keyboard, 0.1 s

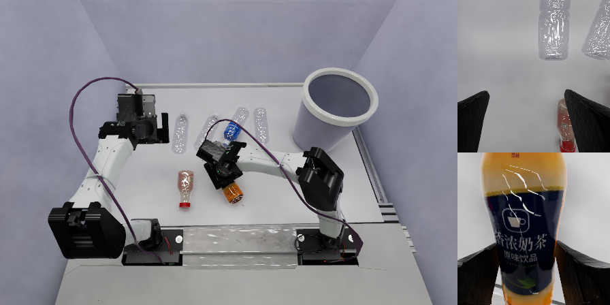R -13 797 322, -15 95 26, 86 0 51, 59. L -268 665 438, -1 78 63, 100 0 1, 86. Camera 851, 0 87 49, 100 0 0

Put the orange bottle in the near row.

R> a4 f1 s8 e6 x41
